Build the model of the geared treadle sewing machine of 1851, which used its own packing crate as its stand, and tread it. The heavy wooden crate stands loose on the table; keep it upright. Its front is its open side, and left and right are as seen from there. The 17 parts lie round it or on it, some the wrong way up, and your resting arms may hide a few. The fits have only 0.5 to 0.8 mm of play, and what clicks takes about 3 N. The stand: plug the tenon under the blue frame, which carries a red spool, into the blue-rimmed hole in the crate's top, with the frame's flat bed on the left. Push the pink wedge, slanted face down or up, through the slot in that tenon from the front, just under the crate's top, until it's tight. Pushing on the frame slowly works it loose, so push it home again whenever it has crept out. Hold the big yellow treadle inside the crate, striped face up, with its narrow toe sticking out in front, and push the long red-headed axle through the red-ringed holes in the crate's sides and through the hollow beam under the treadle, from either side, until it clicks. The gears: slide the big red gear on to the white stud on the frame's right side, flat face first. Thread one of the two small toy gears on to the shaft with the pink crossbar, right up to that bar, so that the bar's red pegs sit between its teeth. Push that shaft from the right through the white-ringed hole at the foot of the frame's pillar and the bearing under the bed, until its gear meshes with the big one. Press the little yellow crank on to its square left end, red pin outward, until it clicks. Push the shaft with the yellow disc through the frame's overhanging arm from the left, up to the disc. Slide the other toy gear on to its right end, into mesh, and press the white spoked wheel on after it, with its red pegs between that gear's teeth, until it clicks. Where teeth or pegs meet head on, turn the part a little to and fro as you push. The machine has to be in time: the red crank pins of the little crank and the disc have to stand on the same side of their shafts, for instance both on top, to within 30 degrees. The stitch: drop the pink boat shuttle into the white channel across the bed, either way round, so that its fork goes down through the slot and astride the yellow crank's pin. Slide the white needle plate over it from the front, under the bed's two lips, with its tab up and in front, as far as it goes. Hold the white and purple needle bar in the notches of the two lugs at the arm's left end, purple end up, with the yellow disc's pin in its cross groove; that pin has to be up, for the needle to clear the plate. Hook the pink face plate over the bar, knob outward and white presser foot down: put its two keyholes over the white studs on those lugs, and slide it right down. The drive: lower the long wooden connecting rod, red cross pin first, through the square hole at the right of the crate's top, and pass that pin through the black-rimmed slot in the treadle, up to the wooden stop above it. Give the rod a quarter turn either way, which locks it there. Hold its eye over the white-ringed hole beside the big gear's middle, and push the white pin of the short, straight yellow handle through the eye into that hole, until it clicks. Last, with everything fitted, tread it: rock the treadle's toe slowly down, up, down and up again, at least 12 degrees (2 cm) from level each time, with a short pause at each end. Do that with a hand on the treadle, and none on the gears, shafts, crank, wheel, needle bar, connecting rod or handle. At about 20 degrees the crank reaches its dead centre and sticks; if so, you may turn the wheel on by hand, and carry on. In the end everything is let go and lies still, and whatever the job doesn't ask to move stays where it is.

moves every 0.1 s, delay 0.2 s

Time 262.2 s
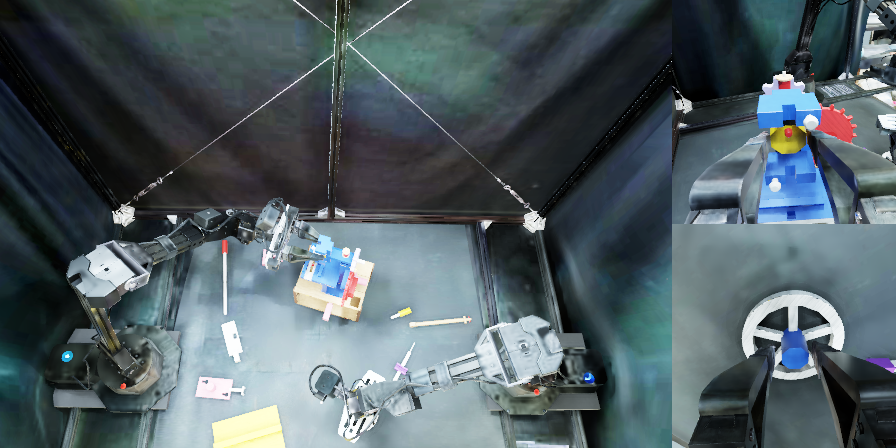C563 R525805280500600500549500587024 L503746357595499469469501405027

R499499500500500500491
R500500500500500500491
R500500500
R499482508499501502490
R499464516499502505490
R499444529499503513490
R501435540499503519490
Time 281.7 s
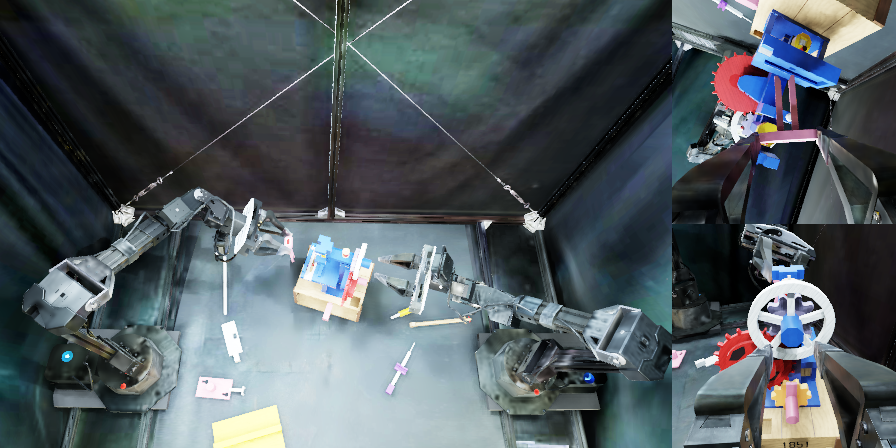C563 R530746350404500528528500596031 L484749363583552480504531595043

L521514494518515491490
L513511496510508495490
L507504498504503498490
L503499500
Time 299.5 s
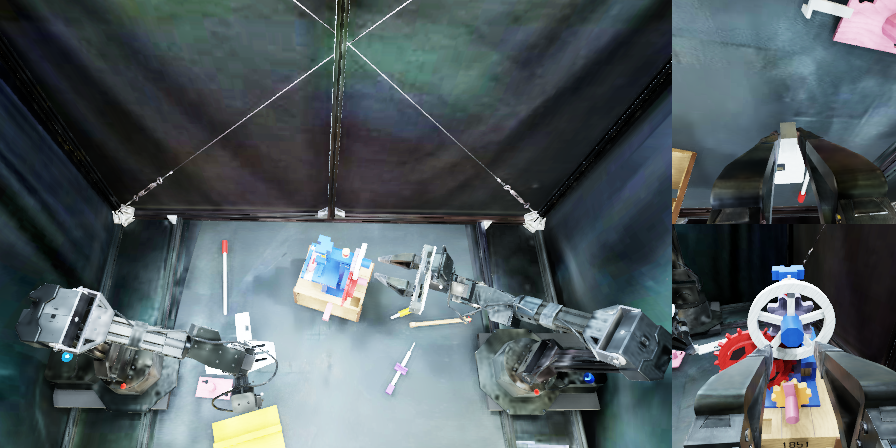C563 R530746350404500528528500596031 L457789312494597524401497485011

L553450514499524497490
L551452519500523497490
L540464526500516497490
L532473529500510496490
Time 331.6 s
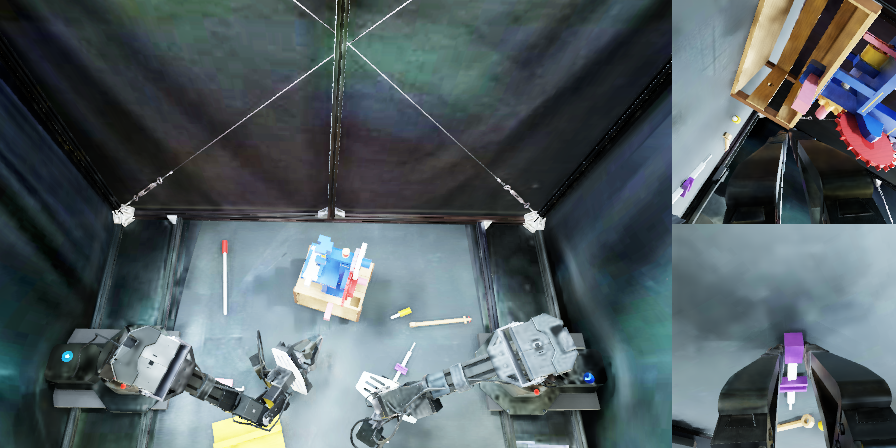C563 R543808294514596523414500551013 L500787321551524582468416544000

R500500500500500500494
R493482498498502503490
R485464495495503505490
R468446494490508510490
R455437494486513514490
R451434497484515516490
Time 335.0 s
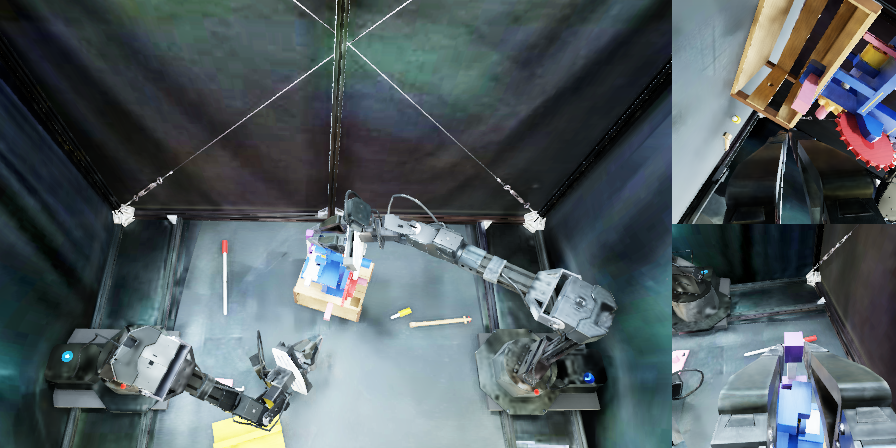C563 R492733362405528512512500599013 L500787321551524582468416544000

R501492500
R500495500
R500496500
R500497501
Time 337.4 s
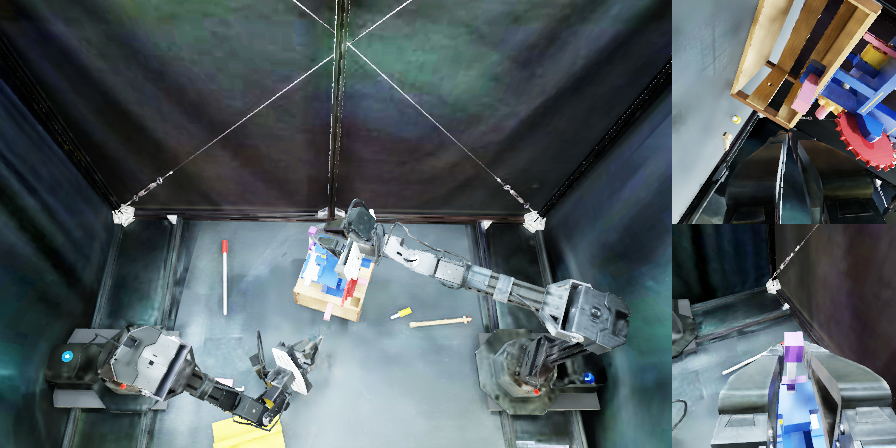C563 R494728362411525538539499592013 L500787321551524582468416544000

R500507496
R500504497
R500502498
R500502500
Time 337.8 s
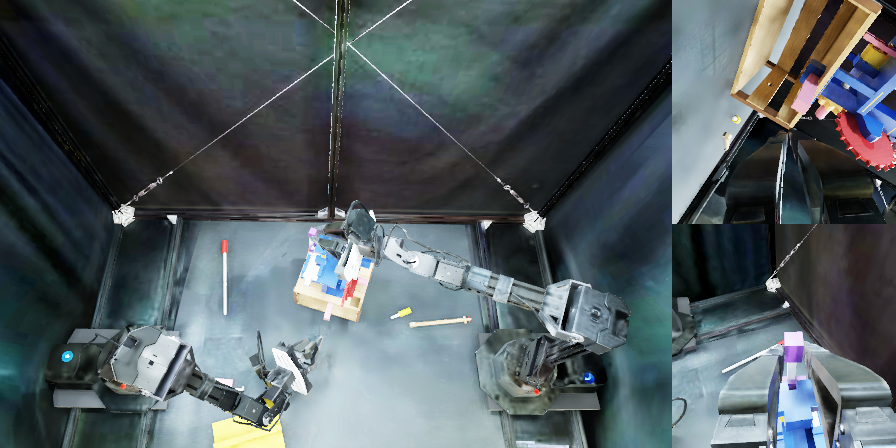C563 R494729361411526538539499592013 L500787321551524582468416544000

hold
hold
hold
R500501499500503502490
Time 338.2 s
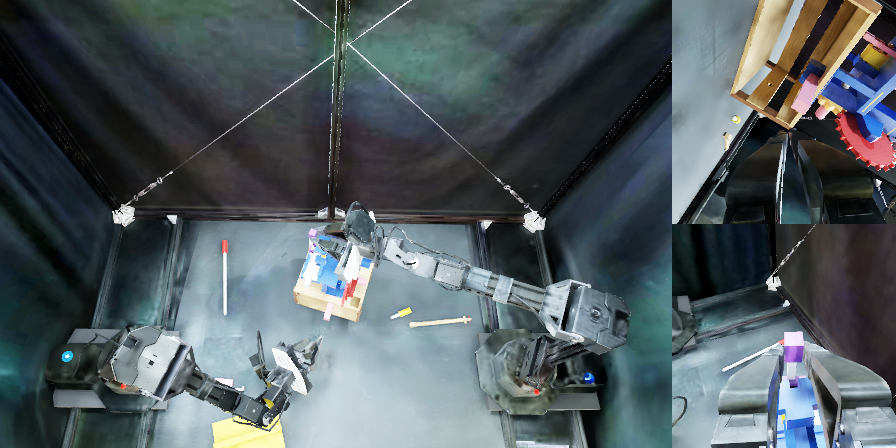C563 R494730361411526538539499592013 L500787321551524582468416544000

R500501499500503502490
hold
hold
hold
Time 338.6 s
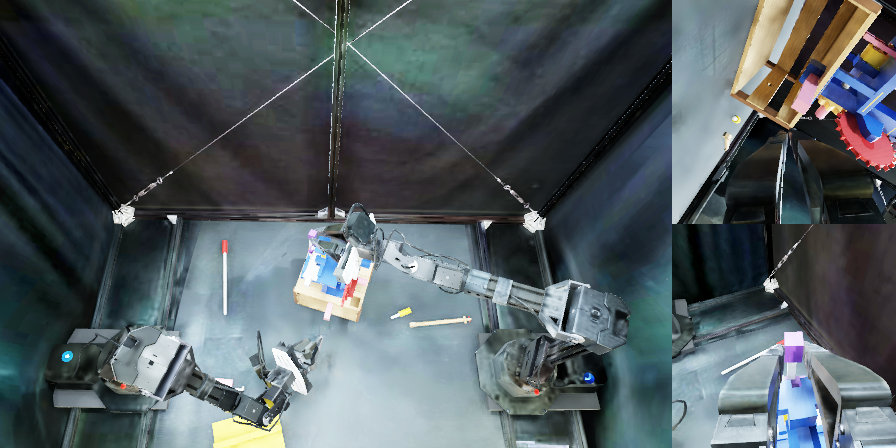C563 R494730360412525540541499591013 L500787321551524582468416544000

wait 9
R502500500500501499490
R504500499500502498490
R504500499500502498490
R504499498499503497490
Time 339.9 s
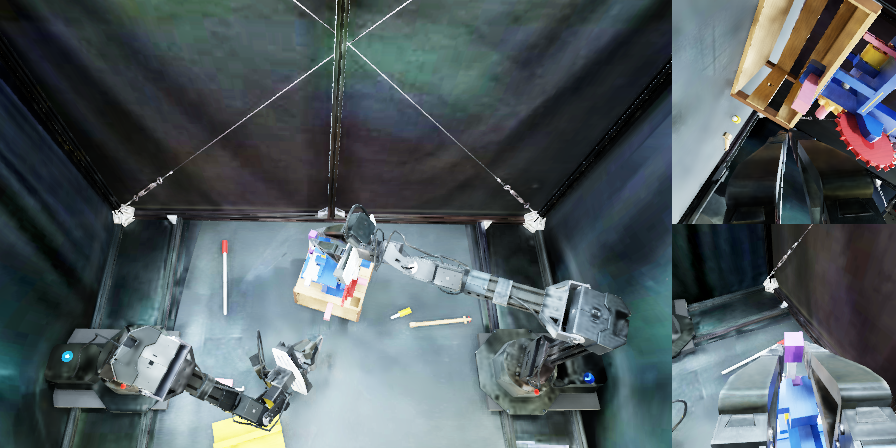C563 R495730360412525540541499591013 L500787321551524582468416544000

R504500496498503497490
R504500496496503498490
R503501498495503499490
R501500499495502500490
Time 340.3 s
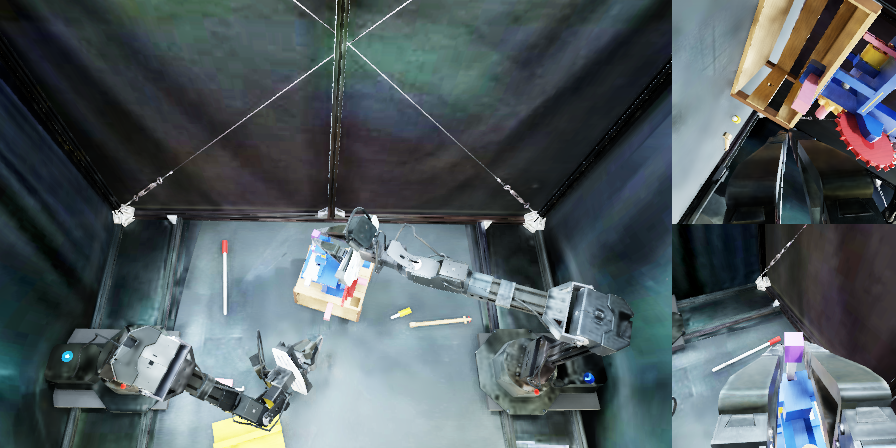C563 R496730360414526543544494590013 L500787321551524582468416544000

R499499498497501501490
R498498498
R498497499
R498497498
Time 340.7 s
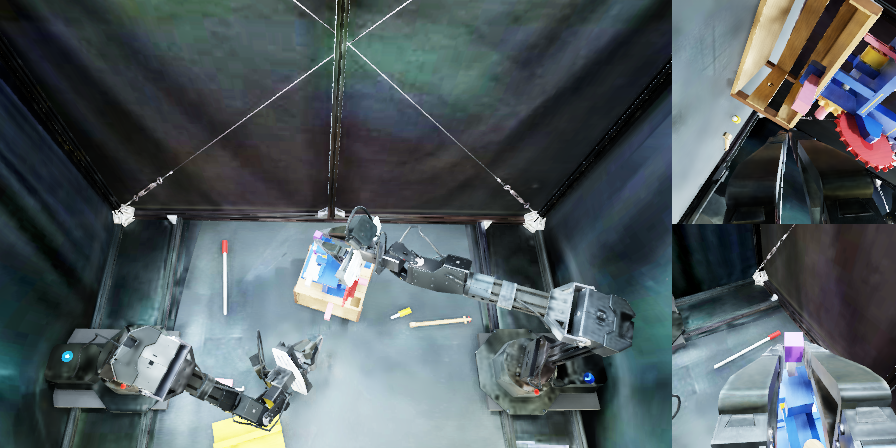C563 R497731360415528545546498589013 L500787321551524582468416544000

R499498499
R499498499
R499498499
R499499499
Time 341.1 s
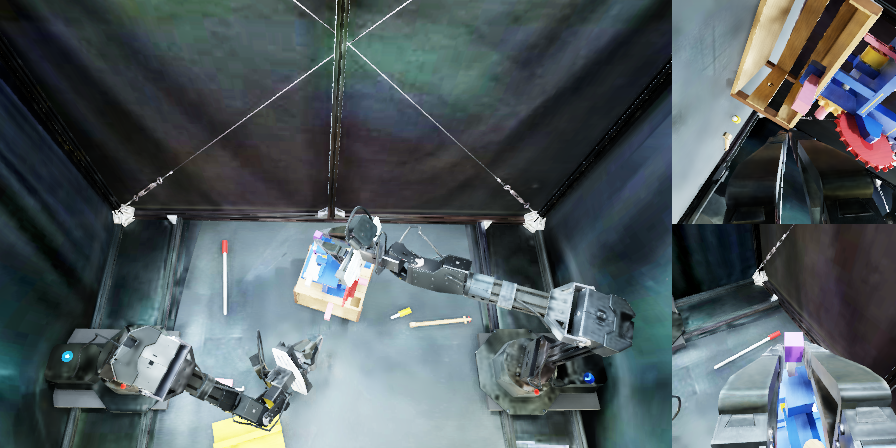C563 R497731360415528545546498589013 L500787321551524582468416544000

hold
hold
hold
R500499501
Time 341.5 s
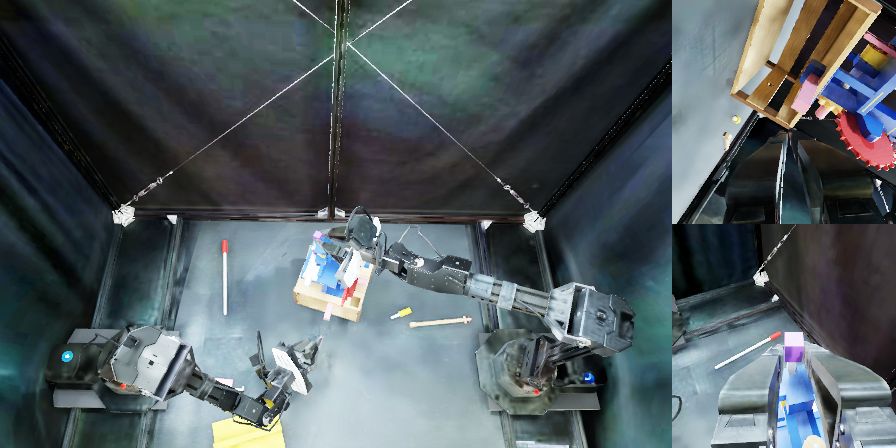C563 R497731360415528545546498589013 L500787321551524582468416544000

R501500502
R501499502
R501499501500499500490
R501499501
R503500502
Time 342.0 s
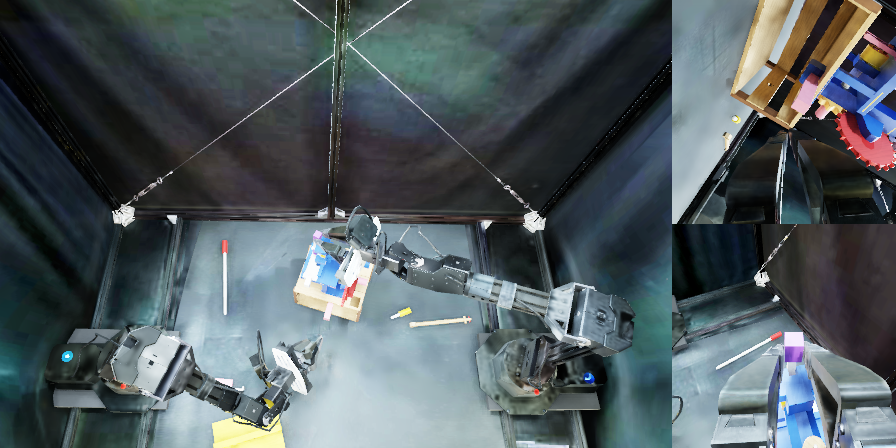C563 R497730360415528544546498589013 L500787321551524582468416544000

R503500502
R502500501
R501502501
R502502501
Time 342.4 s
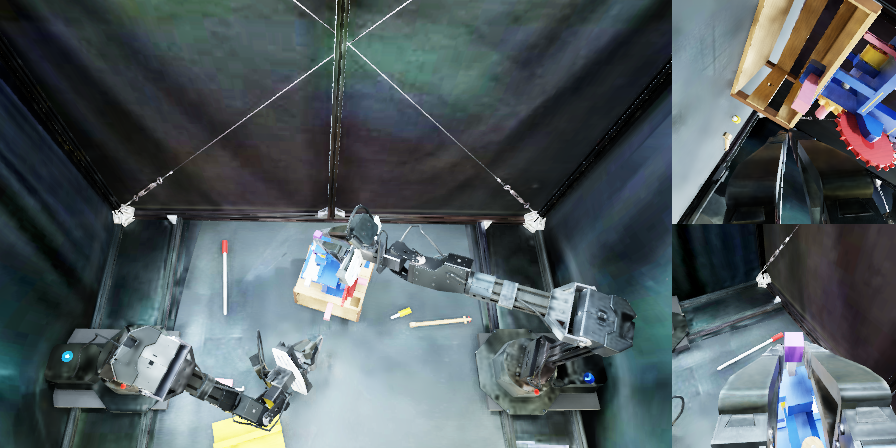C563 R497730360414528543545499589013 L500787321551524582468416544000

R502502501
R501503501
R501503501
R501503501
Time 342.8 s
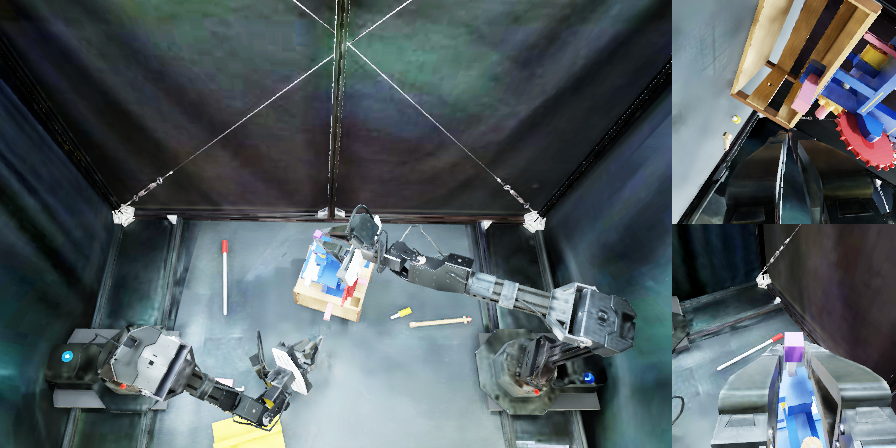C563 R497730360414527543545498589013 L500787321551524582468416544000

R501503501
R501503501
R500502501
R500502501
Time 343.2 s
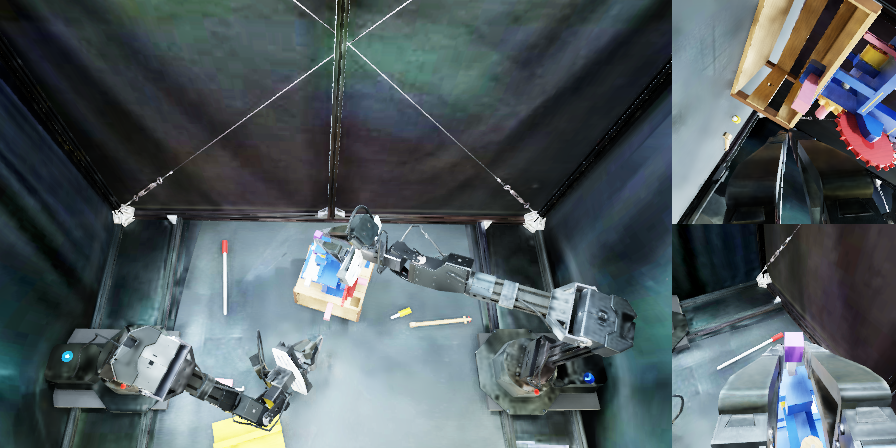C563 R497730360414527543544498590013 L500787321551524582468416544000

R500502501
hold
R501501500500497500490
R501500499502493503490
R501500500501494503490
R501499500501497502490
R500496500
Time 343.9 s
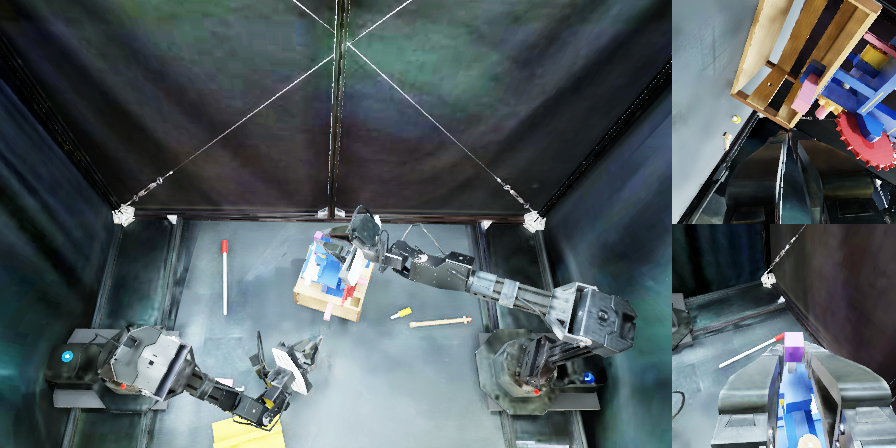C563 R497731360412526540540498591013 L500787321551524582468416544000

R500496500
R500496500
R500496500
R500496500
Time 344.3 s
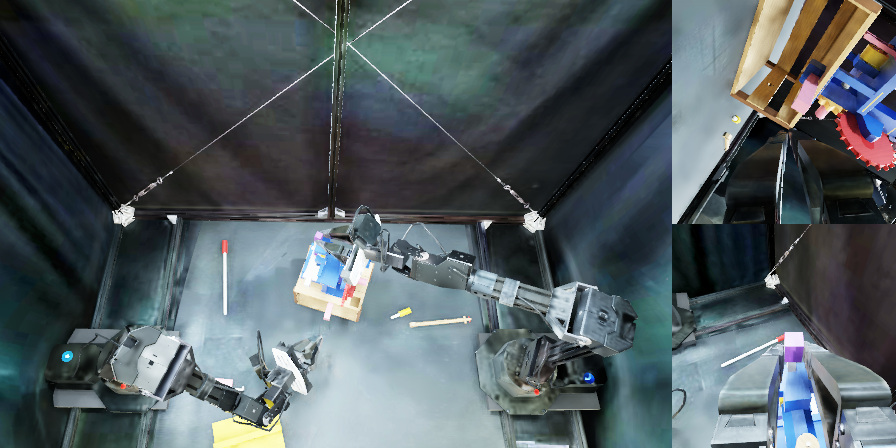C563 R497731360411526538539498592013 L500787321551524582468416544000

R500497501
R500497500
hold
hold
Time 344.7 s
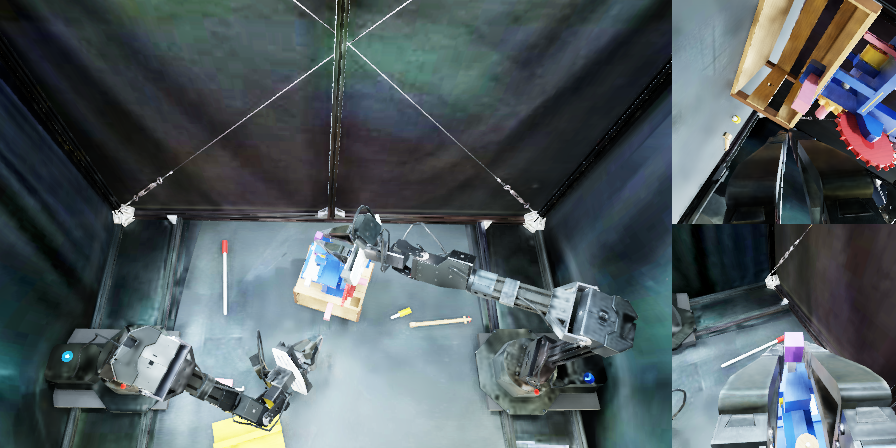C563 R497731360411526538539498592013 L500787321551524582468416544000

hold
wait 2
R500499499499496499490
R500498499500494501490
R500499499500493497490
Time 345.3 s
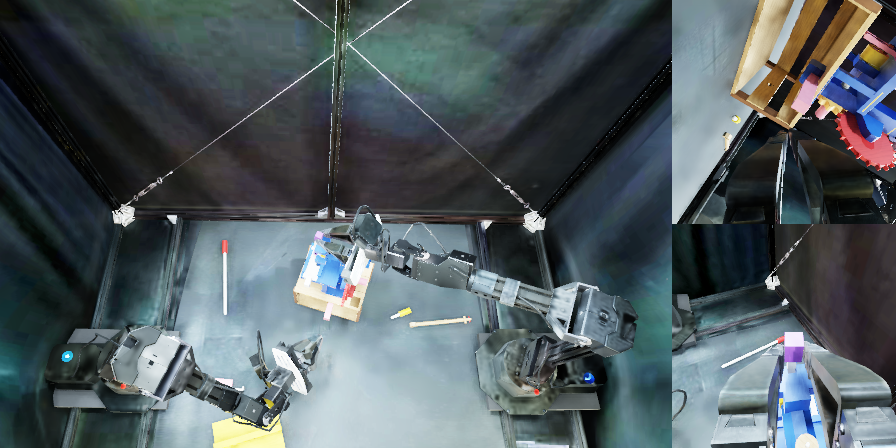C563 R497730360411525538539498592013 L500787321551524582468416544000

R501500499500493497490
R501500498501493496490
R501500498502495497490
R500500499502497499490
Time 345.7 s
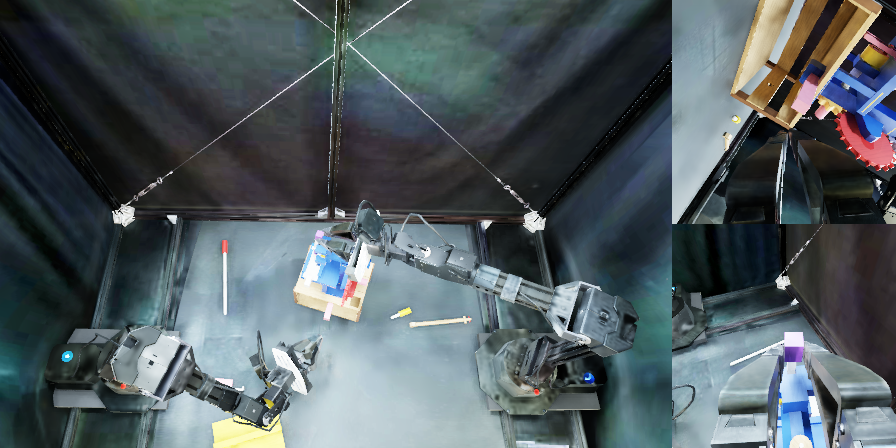C563 R498730360409526531532500595013 L500787321551524582468416544000

hold
hold
hold
hold
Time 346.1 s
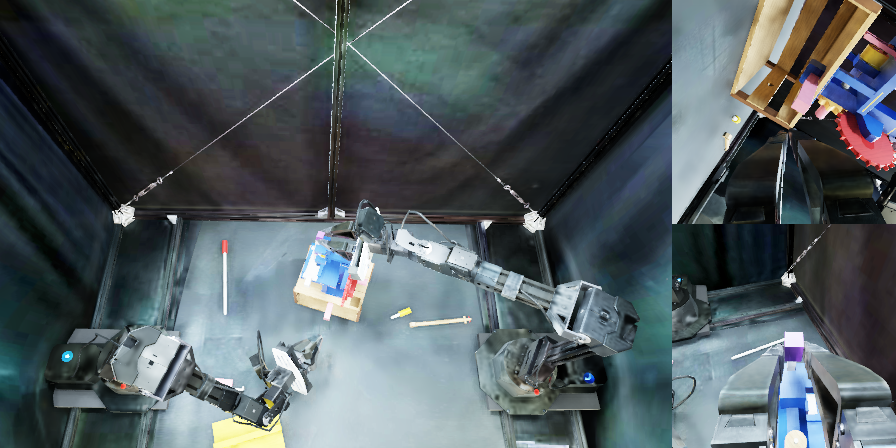C563 R498730360408527528528498596013 L500787321551524582468416544000

R494500497
R490500496501498500490
R487501496
R488503496501497499490
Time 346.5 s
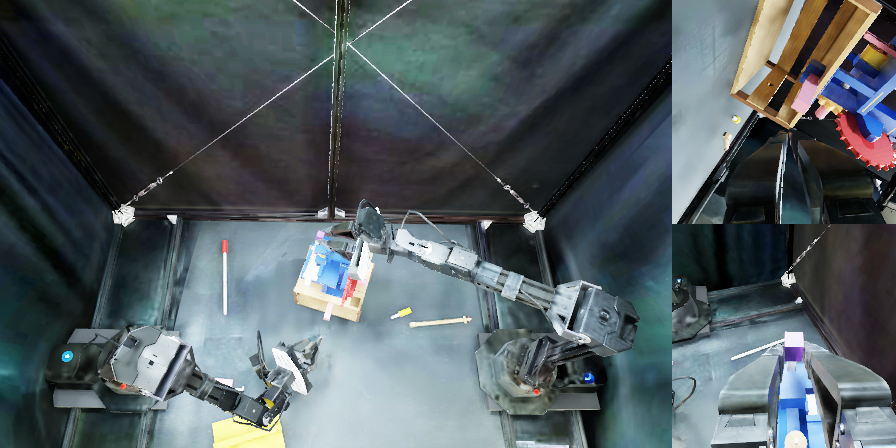C563 R498729360408527528528498596013 L500787321551524582468416544000

R488504497500498499490
R488504500499500500490
R490504500
R493505501
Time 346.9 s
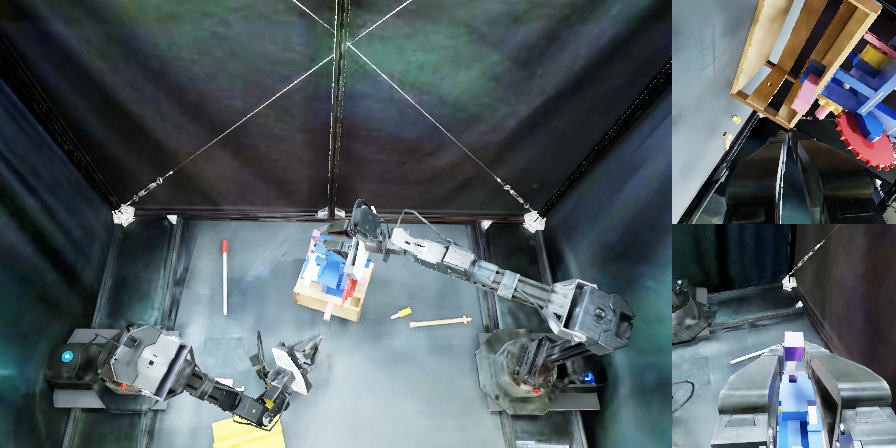C563 R496729360407526527527496596013 L500787321551524582468416544000

R495505503499500499490
R496506503
R496505501
R497505501
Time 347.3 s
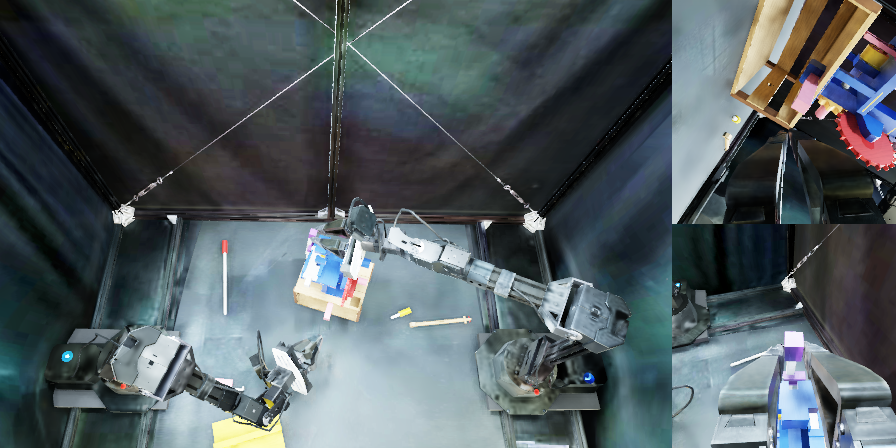C563 R494729360408526528528497596013 L500787321551524582468416544000

R497504501
R497504501
R497505501
R497504500
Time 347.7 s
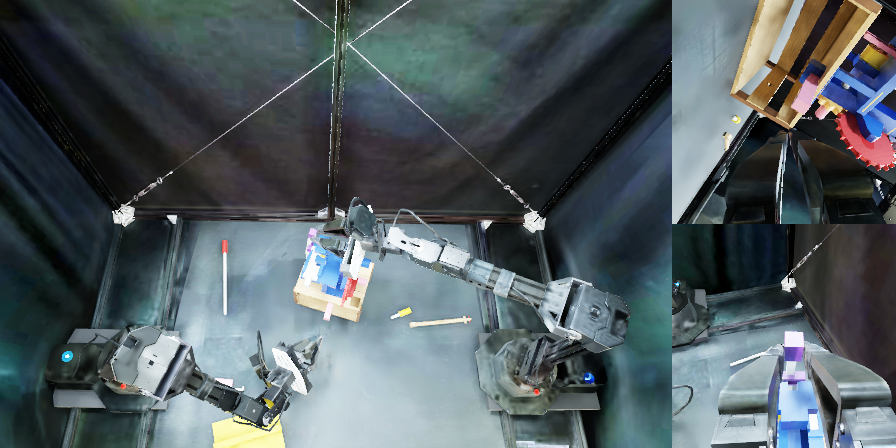C563 R494729361408526528528497596013 L500787321551524582468416544000

R498502500
hold
hold
hold
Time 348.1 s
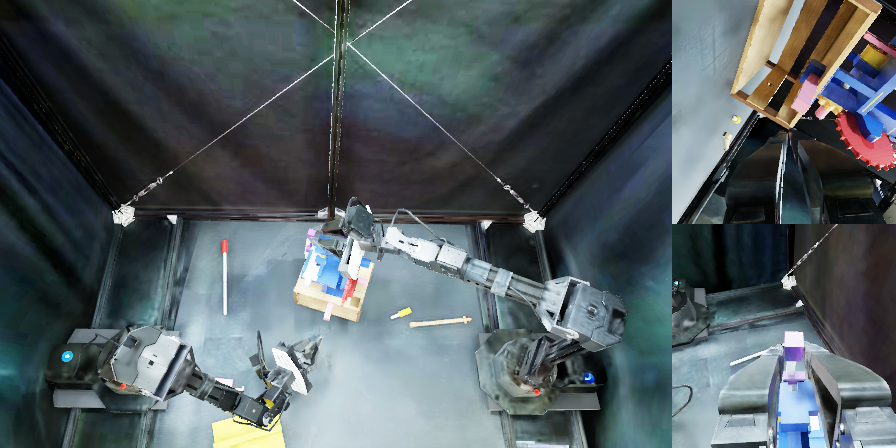C563 R493730361408527528528497596013 L500787321551524582468416544000

R501500500499496498490
R501501500499493495490
R503500503500491494490
R504501503501490493490
R504501503501490493490
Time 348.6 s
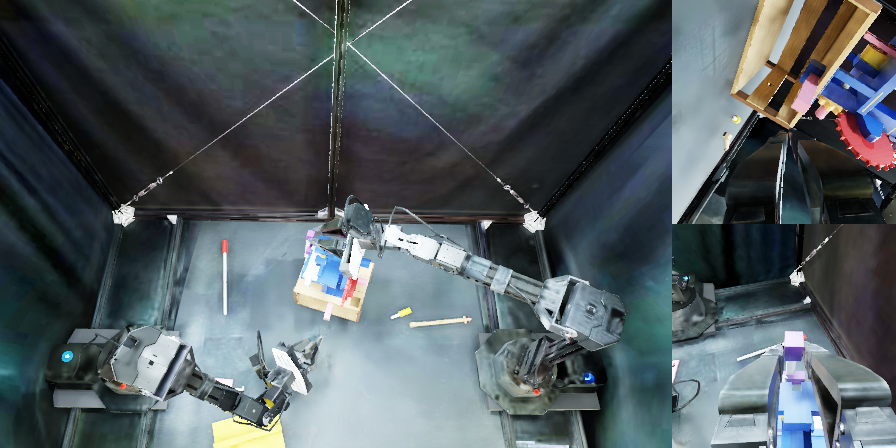C563 R493730360407530522522499597013 L500787321551524582468416544000

R504501503500490494490
R503501502500494496490
R502500502
hold
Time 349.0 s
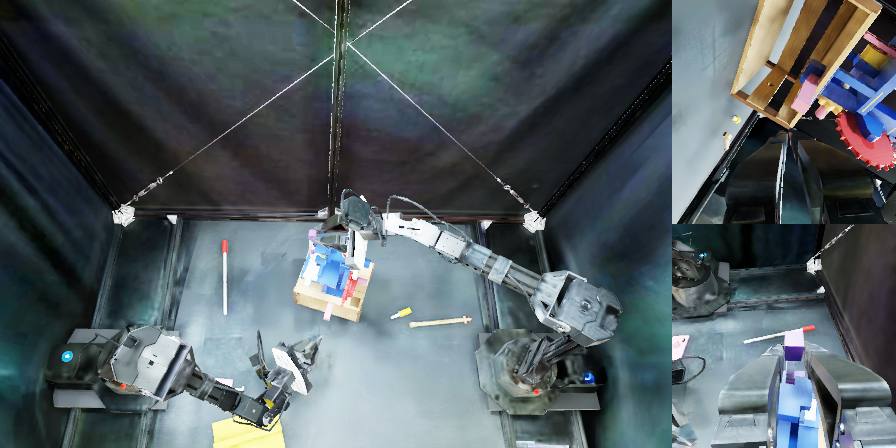C563 R494731360408537510510497599013 L500787321551524582468416544000

hold
hold
R500498501
hold
hold
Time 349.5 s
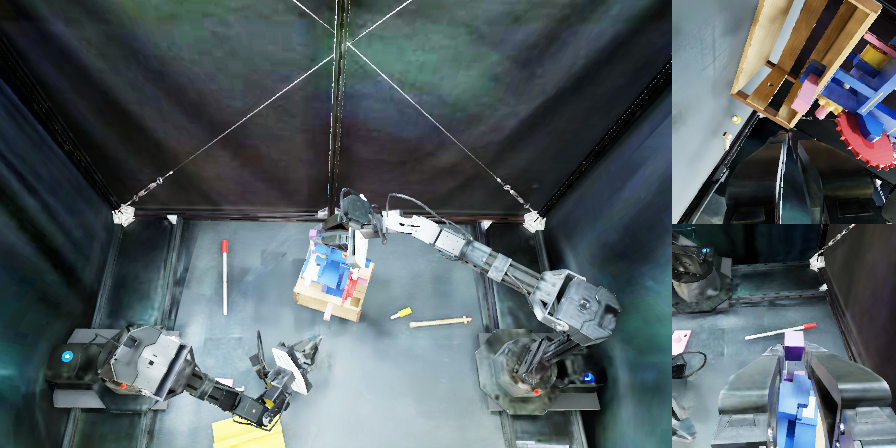C563 R494731361408538509509497600013 L500787321551524582468416544000

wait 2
R503499499
R506499498501501501490
R506499498
R507498498
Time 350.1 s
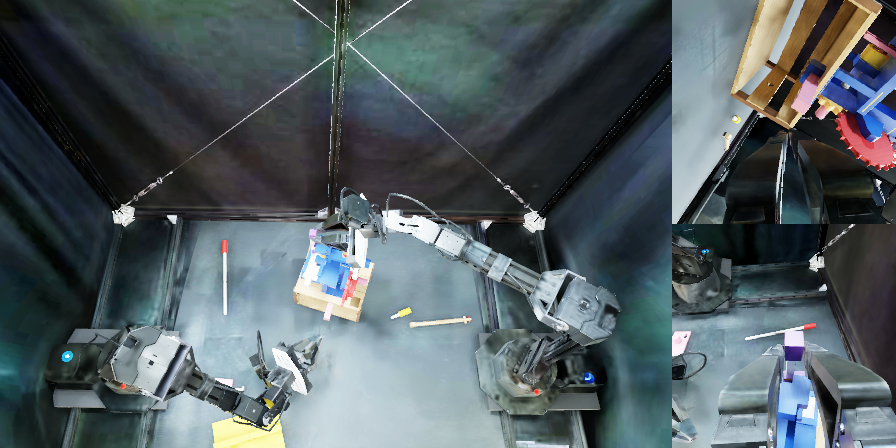C563 R494731361408538509509497600013 L500787321551524582468416544000

R508498497
R506499497
R505499497
R503499497
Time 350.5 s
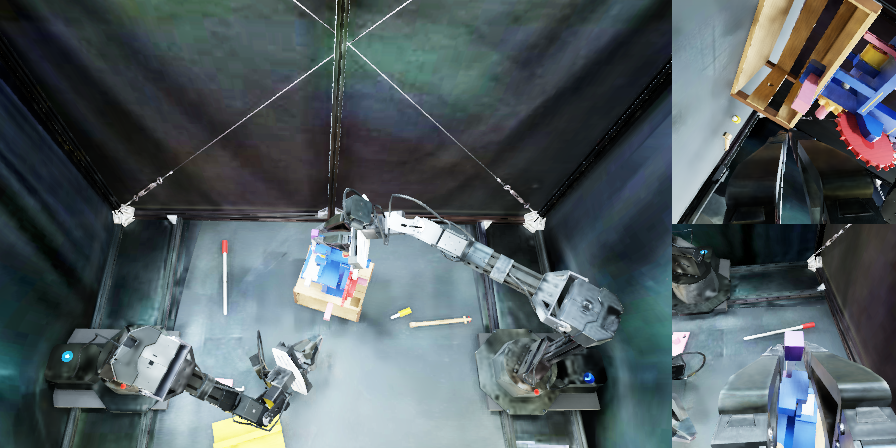C563 R496731361408538510510497599013 L500787321551524582468416544000

R503498497
R503498497
R503499497
R503499497
R502498498
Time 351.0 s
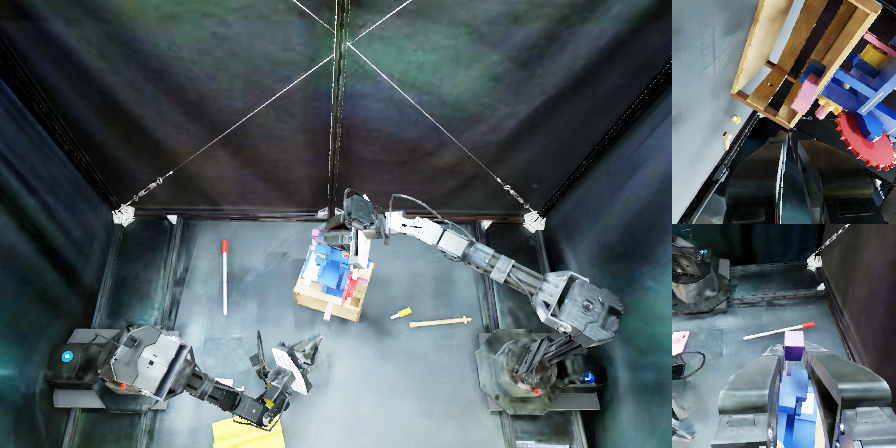C563 R496731361408538510510497599013 L500787321551524582468416544000

R502499498
R502499498
hold
hold
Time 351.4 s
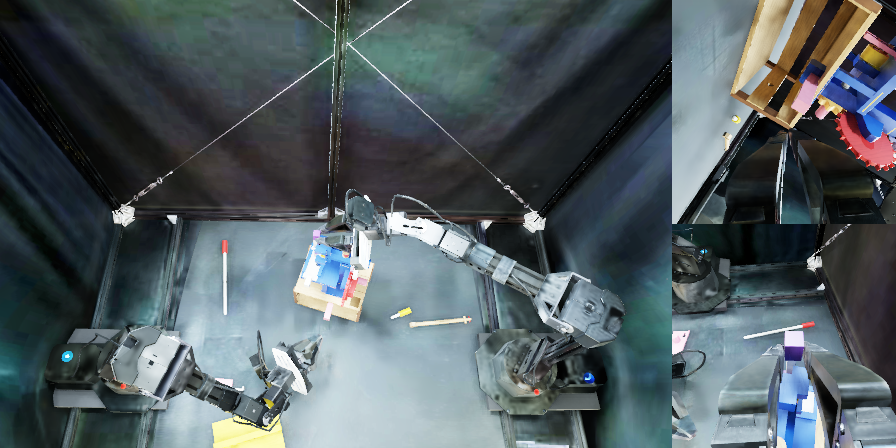C563 R497731360408537511510497599013 L500787321551524582468416544000

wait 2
R498499496500499500490
R497499493500498500490
R496501491
R496500492
R497501493
R497502493498499499490
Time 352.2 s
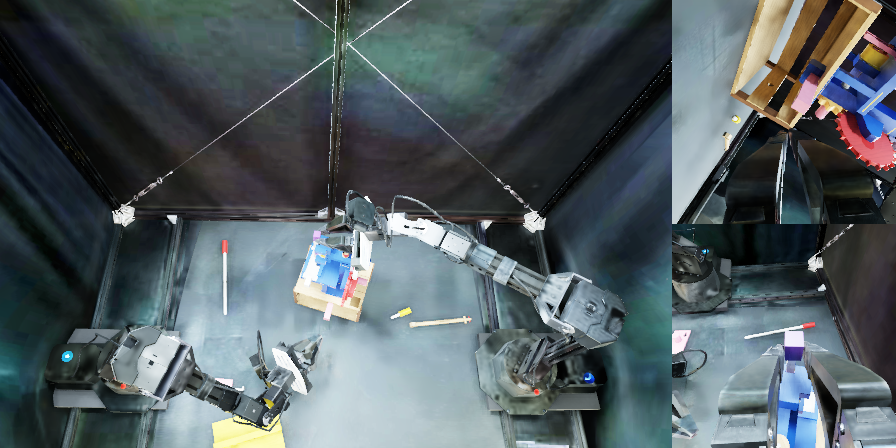C563 R497730360408537510509496599013 L500787321551524582468416544000

R498502495
R499501498499500500490
R500500501
R500500501500500501490
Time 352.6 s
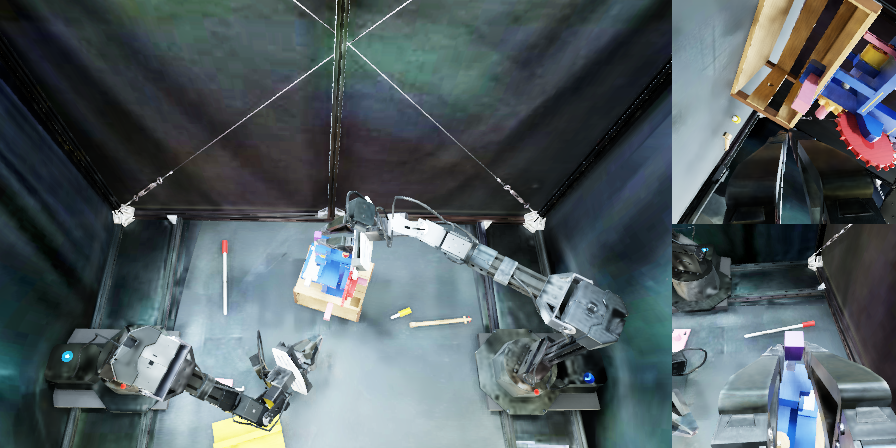C563 R497731360408538510510496599013 L500787321551524582468416544000

hold
hold
R499502500
R499502500
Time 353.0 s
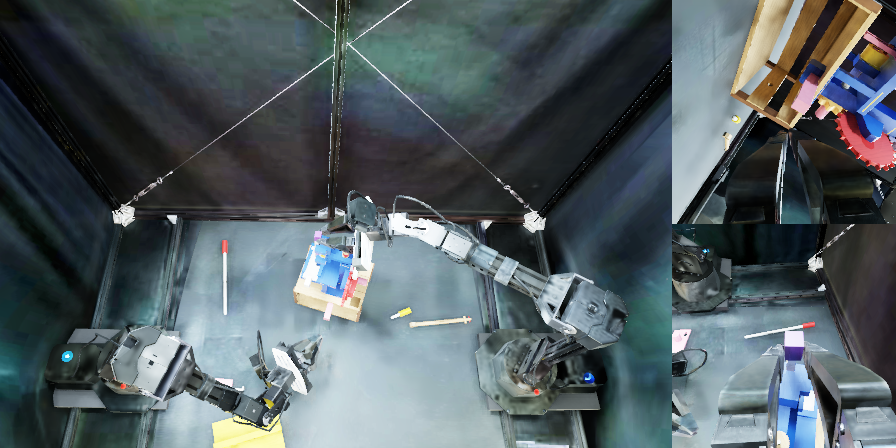C563 R497730360408537510509496599013 L500787321551524582468416544000

hold
R499502501
R499502500
hold
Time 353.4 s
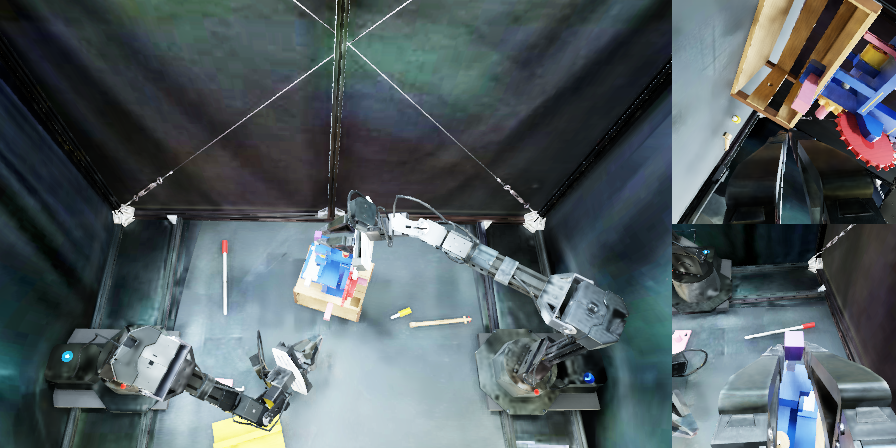C563 R497730360408537510509496599013 L500787321551524582468416544000

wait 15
R499501496499503500490
R498501493499505500490
R498498492500506501490
R500495491500507502490
R501492491500508502490
R502490493501506502490
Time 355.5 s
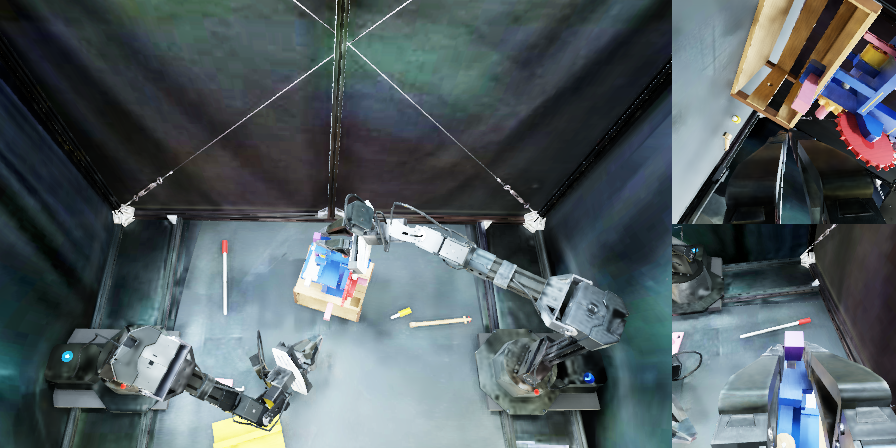C563 R497733360409538516516497599013 L500787321551524582468416544000

R504489497501505502490
R504489499501504502490
R503489499501503502490
R503489498
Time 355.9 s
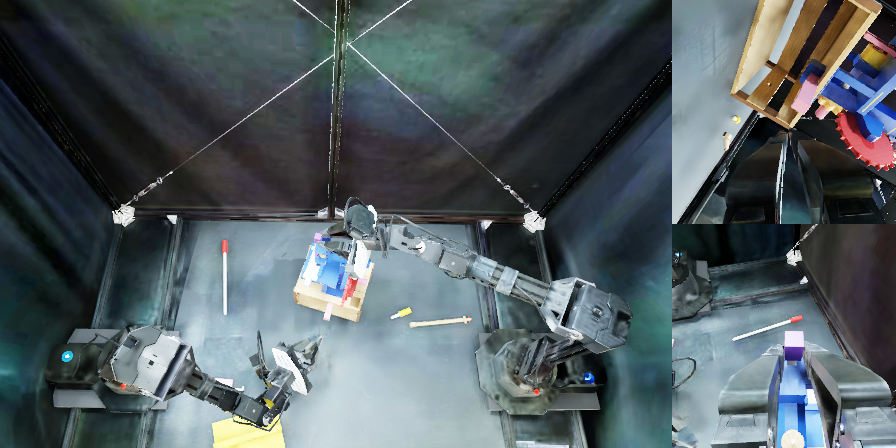C563 R497733360411538524525497597013 L500787321551524582468416544000

R503489498
R503489498
R502489498
R502489498
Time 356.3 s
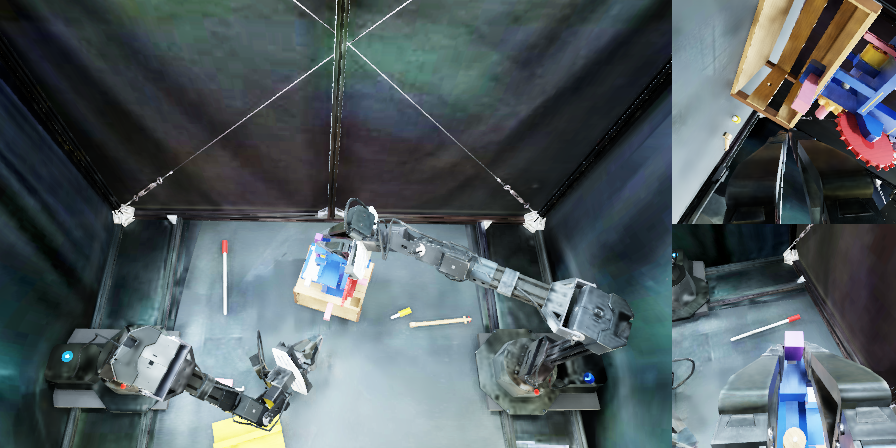C563 R498733360411538525526497596013 L500787321551524582468416544000

R501490498
R501490499
R501490499
R501491499
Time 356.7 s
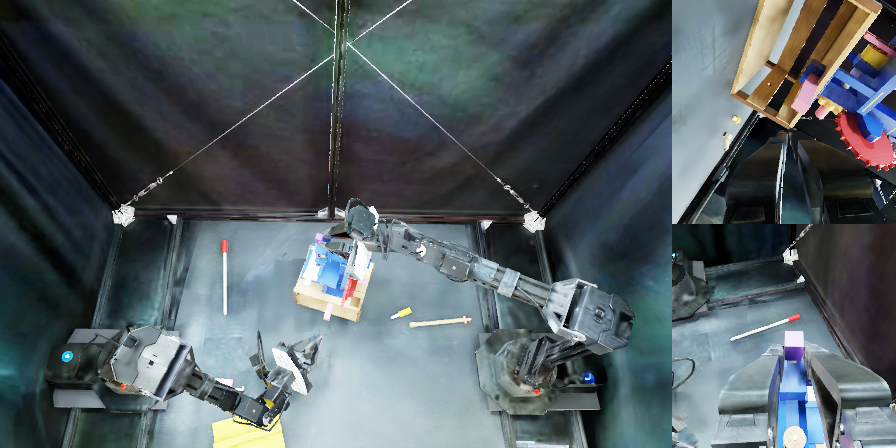C563 R498733359411538525526497596013 L500787321551524582468416544000

R501491499
R500491499
R500492499
R500492500
R500492500
R498495501
R496498502
R494500504500500500490
R494501504
R494501505
R493501505
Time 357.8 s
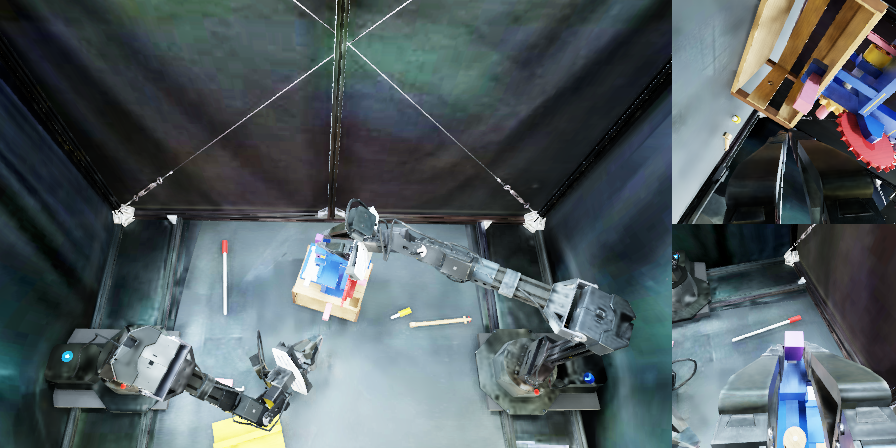C563 R498732359411538525526497597013 L500787321551524582468416544000

R492501505
R491501505
R493503504
R495505504
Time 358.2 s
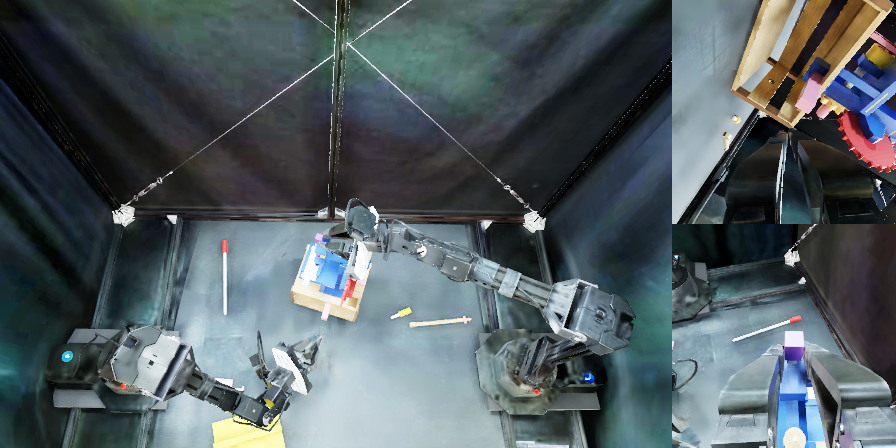C563 R498732359411538525526497597013 L500787321551524582468416544000

R495505505
R495506504
R495505505
R495506504
R495506505
R495505504
R497505504
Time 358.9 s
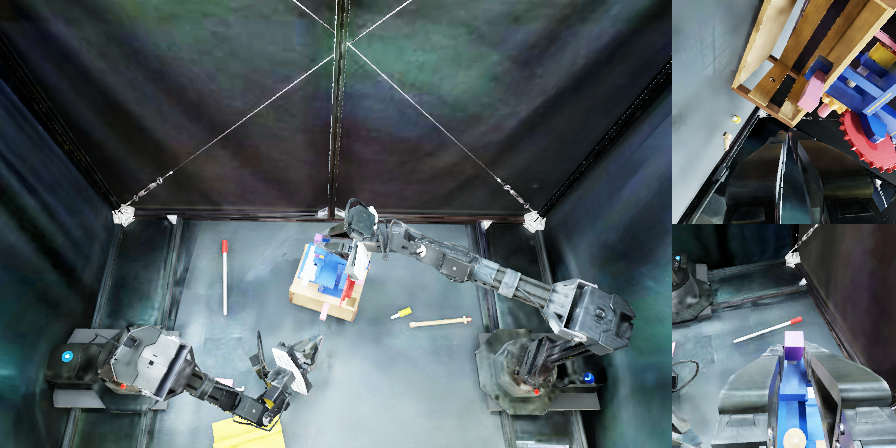C563 R497732359411537525526497597013 L500787321551524582468416544000

R499503503
R500503502
R500502501
R501502501
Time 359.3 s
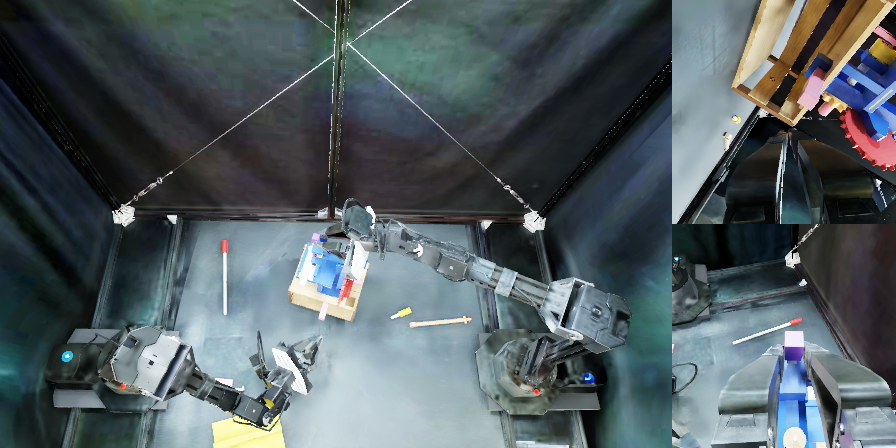C563 R496732359411537525526497597013 L500787321551524582468416544000

R501502501
R498502502
R495502503
R495502503
R495501503
R494500502
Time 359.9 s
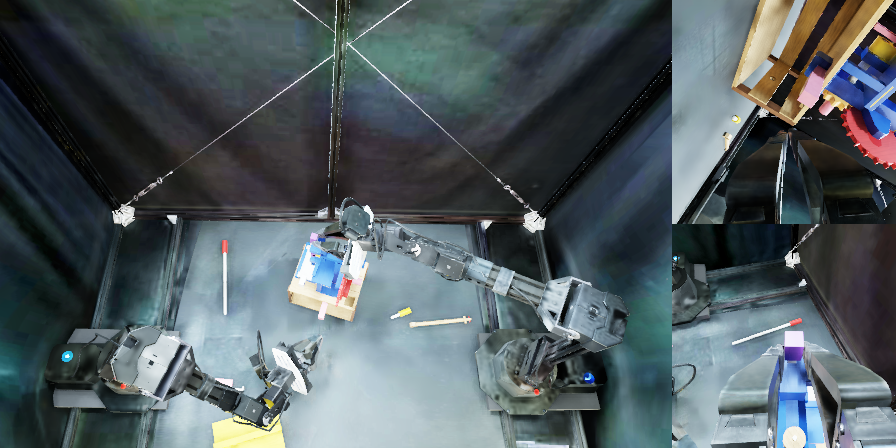C563 R495733360411538525526497597013 L500787321551524582468416544000

R494500501
R496499501
R498499500
hold
